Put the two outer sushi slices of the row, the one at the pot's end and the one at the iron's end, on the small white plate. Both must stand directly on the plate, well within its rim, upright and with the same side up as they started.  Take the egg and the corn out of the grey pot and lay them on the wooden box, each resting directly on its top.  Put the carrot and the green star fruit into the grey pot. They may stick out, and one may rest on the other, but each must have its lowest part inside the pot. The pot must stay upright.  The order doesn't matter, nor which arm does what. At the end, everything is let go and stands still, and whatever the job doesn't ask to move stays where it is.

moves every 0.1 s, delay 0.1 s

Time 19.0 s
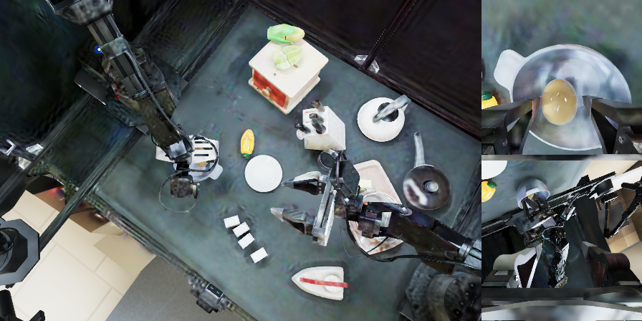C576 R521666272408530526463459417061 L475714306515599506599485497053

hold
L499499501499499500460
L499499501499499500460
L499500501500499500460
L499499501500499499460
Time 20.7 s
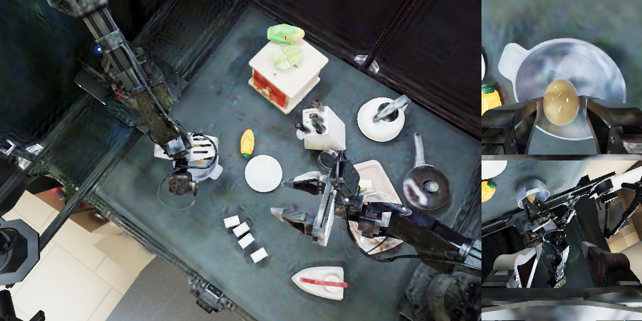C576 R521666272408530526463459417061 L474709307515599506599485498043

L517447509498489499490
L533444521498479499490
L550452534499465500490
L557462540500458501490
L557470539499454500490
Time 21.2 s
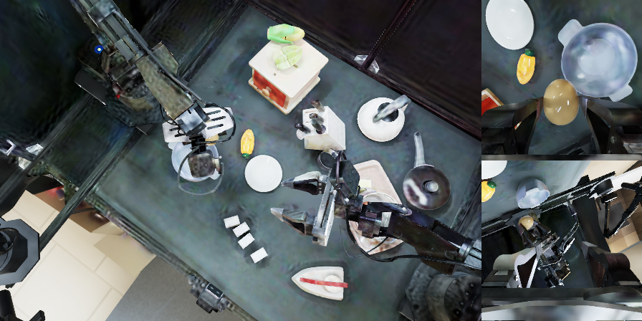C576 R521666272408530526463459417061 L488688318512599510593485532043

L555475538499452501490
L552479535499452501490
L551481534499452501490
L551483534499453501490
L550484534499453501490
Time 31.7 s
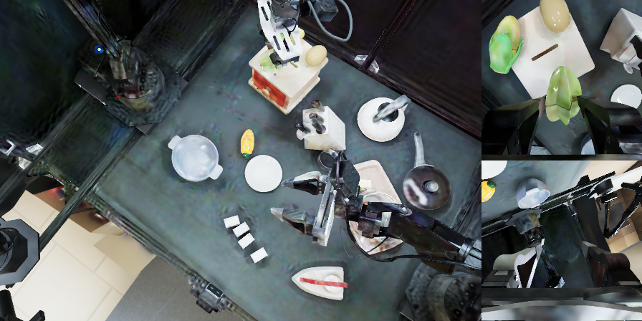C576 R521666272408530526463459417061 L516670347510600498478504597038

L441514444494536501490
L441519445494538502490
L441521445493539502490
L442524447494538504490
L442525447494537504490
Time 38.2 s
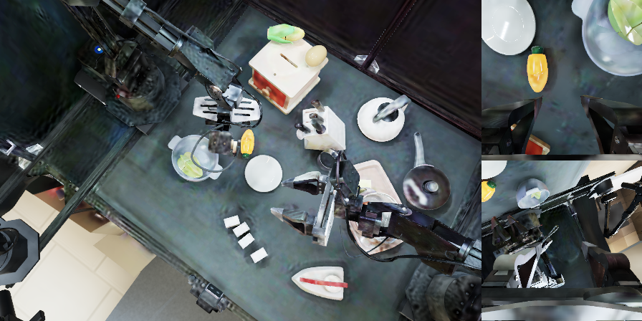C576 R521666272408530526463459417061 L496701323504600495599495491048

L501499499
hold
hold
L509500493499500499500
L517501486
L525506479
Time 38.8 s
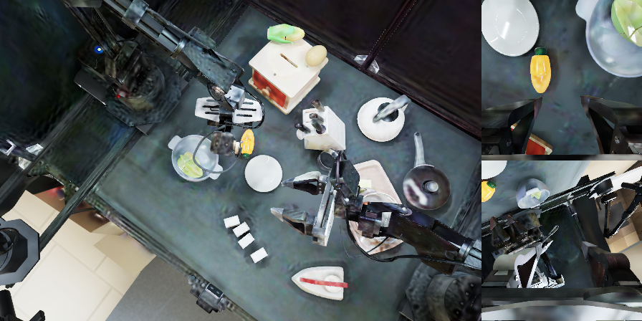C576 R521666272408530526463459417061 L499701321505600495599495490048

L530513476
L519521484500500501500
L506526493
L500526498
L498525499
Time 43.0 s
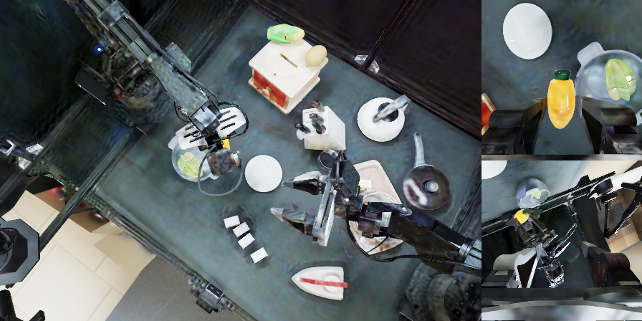C576 R521666272408530526463459417061 L486694310518598499589484543032

L469508492503484496490
L477520494503488497490
L489530497503494499490
L497535499503498500490
L501532500
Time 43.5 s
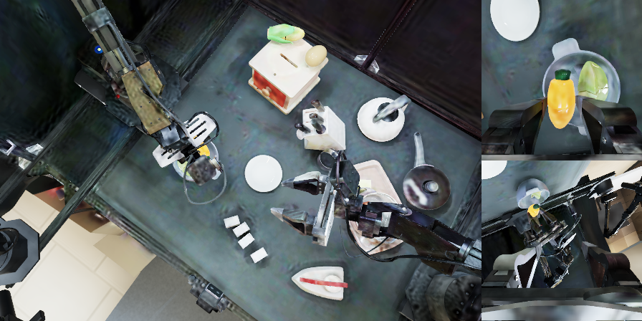C576 R521666272408530526463459417061 L476701307522598505579480557032

L501528501
L501523502
L501520502
L501513501
L501509501
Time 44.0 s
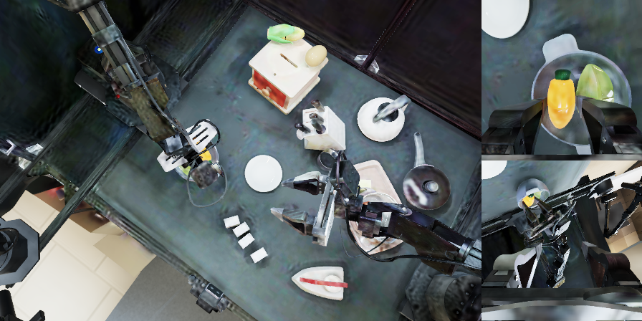C576 R521666272408530526463459417061 L477709307523597504579479558032

L501506502502500500490
L501504501
L501504501
L500505501
L500504501
L501504501
L500504501
L500505501
L500504501
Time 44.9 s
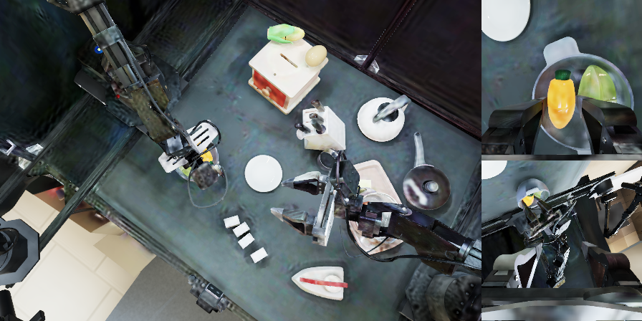C576 R521666272408530526463459417061 L477709307523597504579478557032

L500503501
L499504500
L500504500
R499499499500501499490 L501499499500500500514
R497498499501502498490 L501495498500500500508
R496501497500505494494 L501495498500499500505
R493502494500507492500 L501497497
R492509492499508487500 L502491496
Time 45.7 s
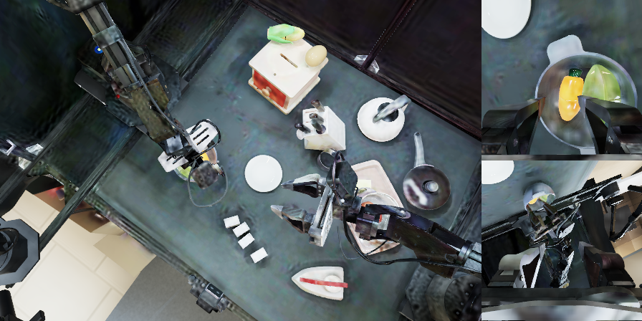C576 R521668272413537531455461420051 L477709307522597506579479558040

R491513492497510484500 L503486495
R491517491495511480500 L503468495
R491521490493511477500 L503455497497501500500
R491524489489511474500 L497444504490502503521
R491527488486511472500 L492439510483501505521
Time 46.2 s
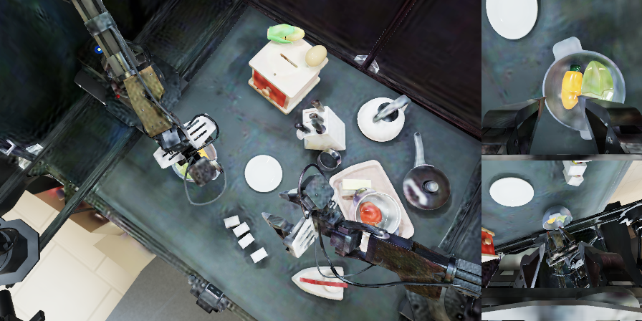C576 R518676268435565540432474431051 L475696307520598502581482556048

R492529487484510471500 L490446514482499505512
R492528487482509471500 L489455514483499505500
R492527487481507473500 L491469510489500503500
R493525489481506475500 L495477507493500502500
R493521490482504479500 L498486501497500500500
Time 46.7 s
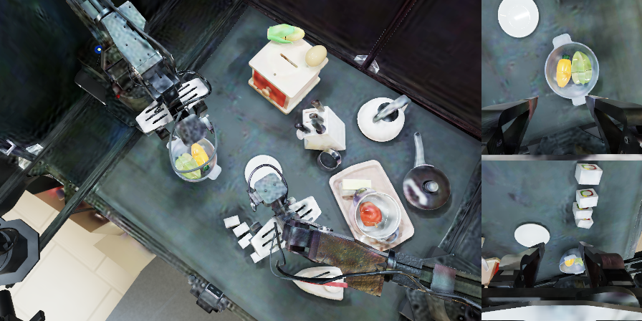C576 R516689262476594525416492446051 L470680314513597482581500558059

R495518492483503482500 L502491499
R497512496487502487500 L503496498
R498507500491502492500 L503498498500500500500
R499503501495501496500 L502499497
R499499502 L503498497
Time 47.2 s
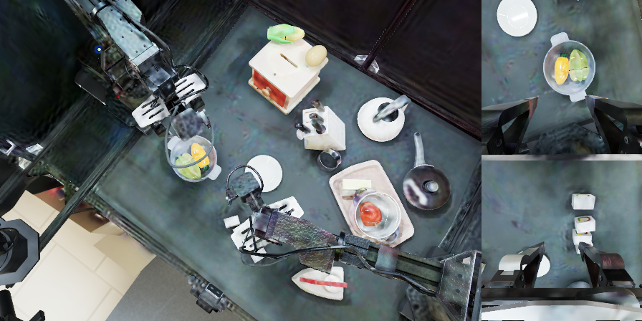C576 R514696259495600507414500449051 L469679314513597481581500559059

R499497502 L503499498
R500497502 L503498498
R500497503 L503499498
R500498502 L503498498
R500497502 L503498498
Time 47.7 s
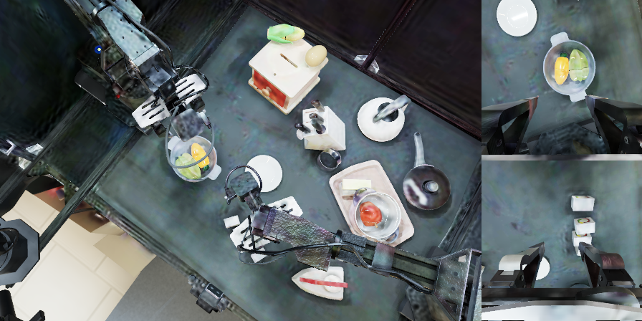C576 R514696259496600506414499449051 L469679314513597481581500559059

R501498502 L502498498
R500497501
R500498501
R500497500
R500499500
R499498501
R500498501
hold
R500498500
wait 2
R499502489
R499505479
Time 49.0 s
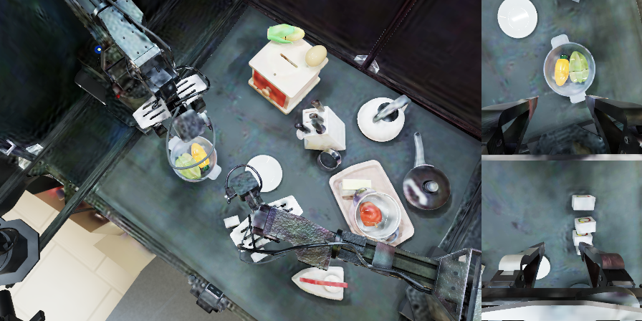C576 R514695259496600507414499449051 L470678313513597481581500559059

R497514464
R495521451
R496530456500499499500
R498534467
R502536483
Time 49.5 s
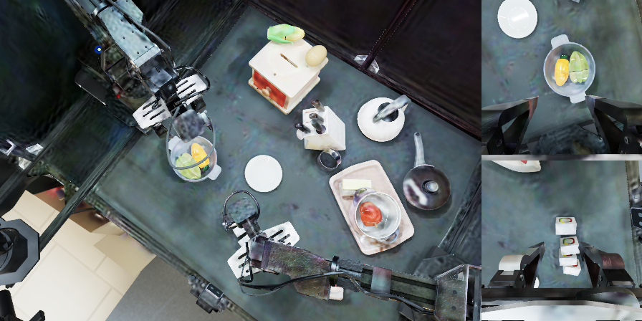C576 R512702244493600507414498449051 L470678313513597481581500559059

R504537494500501497500
R505534498500501497500
R505531498499501497500
R505523498499501497500
R506516497499501497500
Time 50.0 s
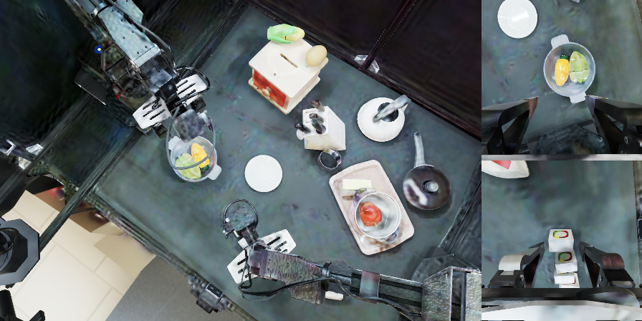C576 R512712243493599508414498450051 L470678313513597481581500559059

R504510497
R503508497499501498500
R503508497
R503508498
R502508497
R502508497
R502508497
R502508497
R502507497
R502505498
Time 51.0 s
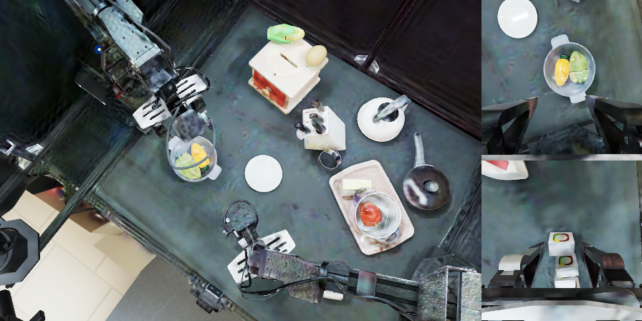C576 R512713243495600507413499450051 L470678313513597481581500559059

R501503498
hold
hold
hold
hold
R501501499500499500460
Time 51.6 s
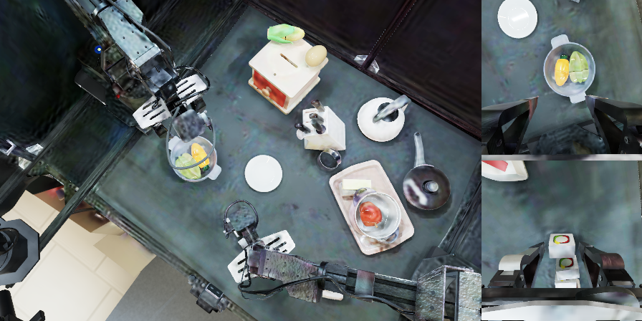C576 R513714243495600507413499451051 L470678313513597481581500559059

R501500500500500500460
R501500500500500500462
R501500500501499500465
R501501499500499500465
R501500499500500500465
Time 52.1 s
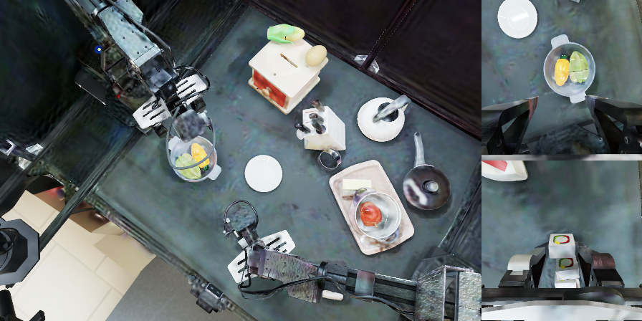C576 R513714243495600507413499450035 L470678313513597481581500559059

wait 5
R500490500
R498479500
R499461510500503501490
R497447521501506503490
R500449544501511503490
R503458564501516503490
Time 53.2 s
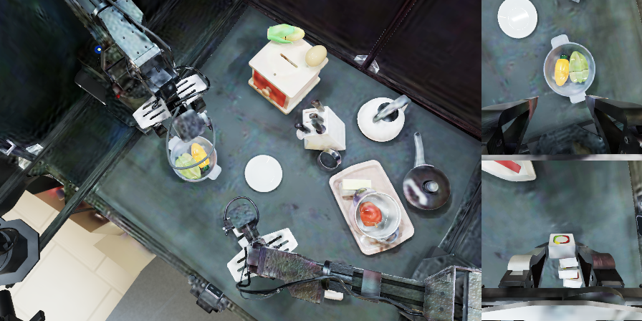C576 R513703247498600507411501455035 L470678313513597481581500559059

R505470578501521503490
R505479581501522502490
R507493579500522501490
R506500577500522501490
R506509572500519502490
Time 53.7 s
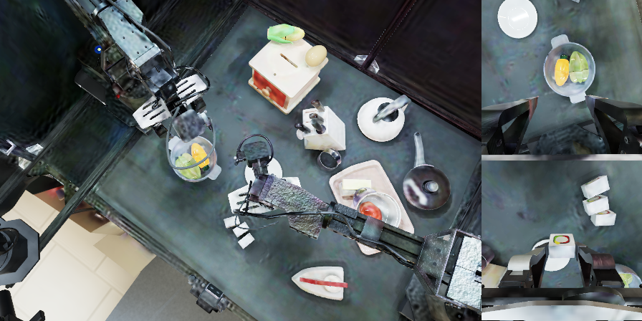C576 R514697280499600508401500485035 L470678313513597481581500559059

R506515567500516502490
R505524547500511501490
R505531529500507500490
R501526514501503500490
R498519506
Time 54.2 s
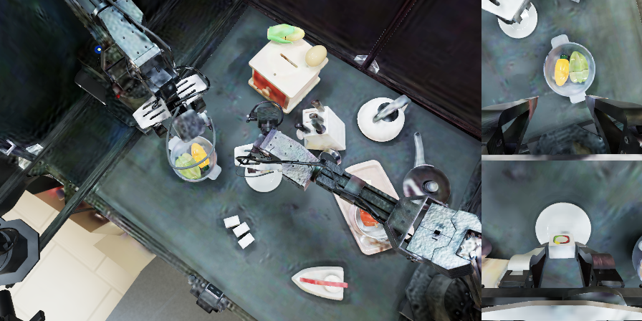C576 R516709297501600507400501500035 L470678313513597481581500559059

R500515504
R501512503
R502507503
R502504503
R501502502
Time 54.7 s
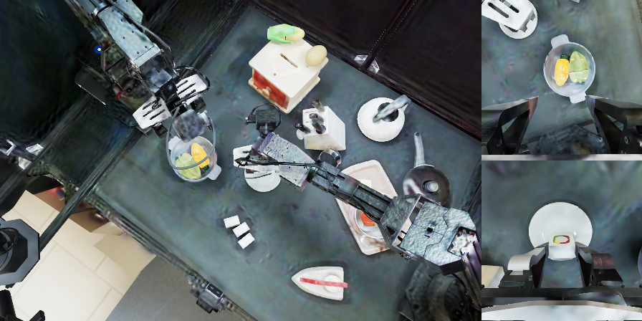C576 R516713298500600508400500501035 L470678313513597481581500559059

R500500502500501501490
R501500502
R501500502
R502500501
R502500502
R501500502
R502500501
R502500502
R502499502
R502499502500500500514
R502500502500500500511
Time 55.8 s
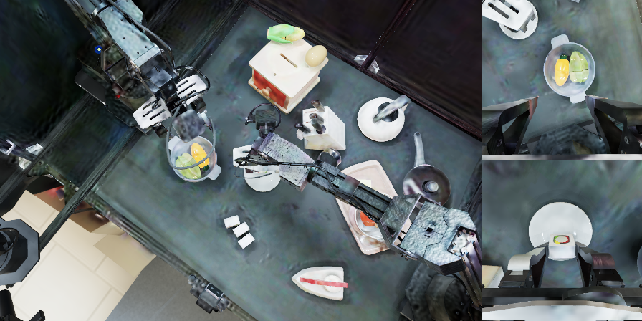C576 R515713298499600508400499501036 L470678313513597481581500559059

R502499502500500500509
R501499502
R501499502
R501499502
R500485503
R498473503501501501500
R487464488499496502500
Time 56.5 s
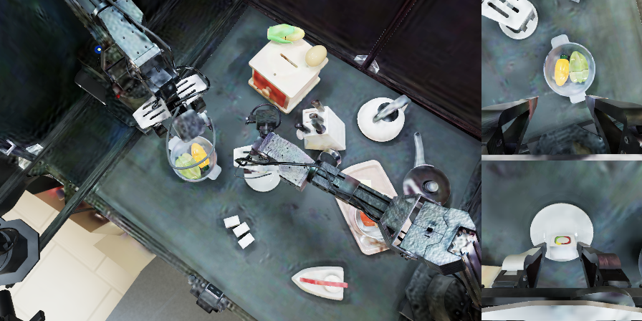C576 R516712298501600507400501501045 L470678313513597481581500559059

R475457473497492503500
R461464452493485503500
R450476436490480503500
R452490437490481501500
R460500444491484500500
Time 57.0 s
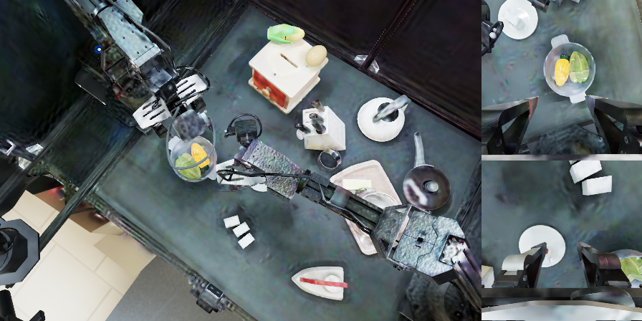C576 R503702280499600495402499482045 L470678313513597481581500559059

R473500462495490500500
R481500475497495501500
R489498488
R493497494
R496496497
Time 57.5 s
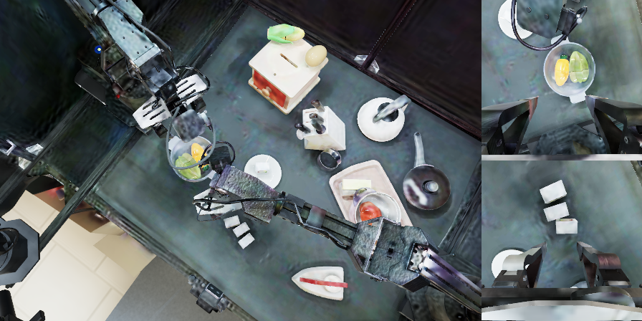C576 R496703269501599490404498473045 L470678313513597481581500559059

R498496497
R498496497
R498496497
R498495497
R498495497
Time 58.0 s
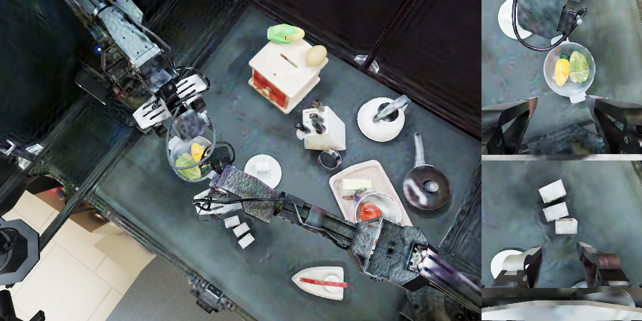C576 R496703269501599490404498473045 L470678313513597481581500559059

R498495497
R498495497
R498496497
R498496498
R499495499
R499495500
R499496501
R499497501
